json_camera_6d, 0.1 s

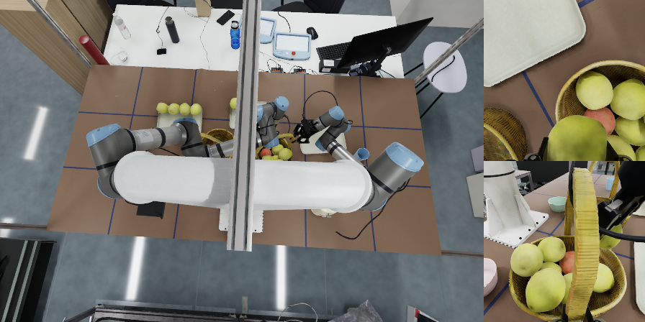R 310 -127 1537, -66 44 61, -35 -90 26, 22. L 130 -144 1535, -23 49 84, 87 49 -5, 72. Camera 1587, 0 -29 -96
{"right": {"position": [0.310, -0.127, 1.537], "rotation": [-0.661, 0.039, -0.749, -0.353, -0.898, 0.264], "gripper": 0.022}, "left": {"position": [0.130, -0.144, 1.535], "rotation": [0.439, -0.717, 0.542, 0.869, 0.492, -0.052], "gripper": 0.072}}

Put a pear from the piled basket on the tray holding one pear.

{"right": {"position": [0.310, -0.128, 1.537], "rotation": [-0.661, 0.040, -0.749, -0.352, -0.898, 0.264], "gripper": 0.000}, "left": {"position": [0.122, -0.187, 1.485], "rotation": [0.300, -0.811, 0.502, 0.935, 0.353, 0.012], "gripper": 0.032}}
